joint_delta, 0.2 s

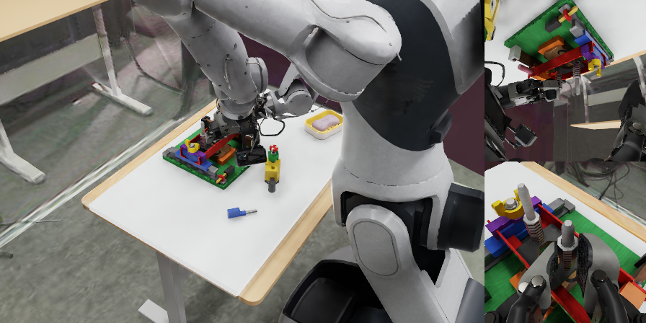R joints -14 -63 -46 -81 3 18 -43, 461 -30 114, 70 66 -27, 69 -72 1, 18. L joints -37 -64 63 -130 142 -29 0, 308 124 202, 28 -23 -93, 63 78 -1, 108. Camera -219 846 883, 43 -64 -64, -83 -56 0

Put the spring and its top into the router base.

R488495504518500494499482 L500500500500500500500501
